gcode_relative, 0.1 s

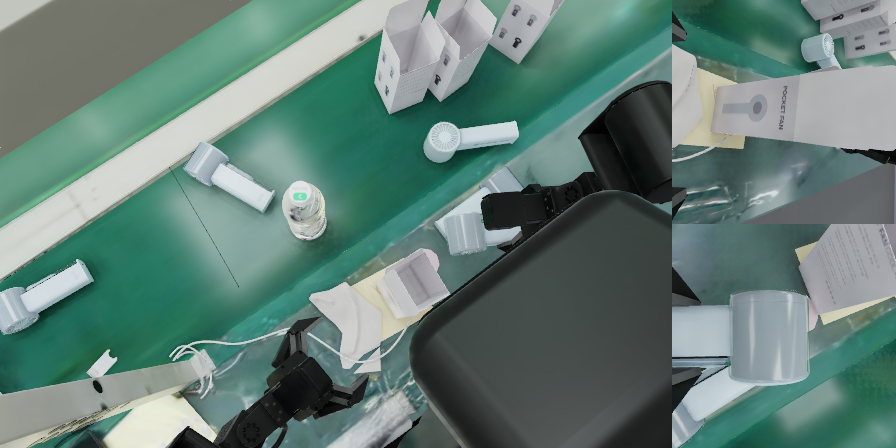R 148 -222 103, 15 25 -96, 88 -47 1, 43. L 149 94 125, 7 -82 -57, -100 -9 0, 98. Camera 173 91 950, 16 -11 -98, -58 -82 0

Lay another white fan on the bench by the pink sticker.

T1 G91 G1 X-10.7 Y-6.6 Z-6.6 A-0.3 B0.5 C3.2 S0.0
T2 G91 G1 X0.0 Y0.0 Z0.0 A0.0 B0.0 C0.0 S98.4
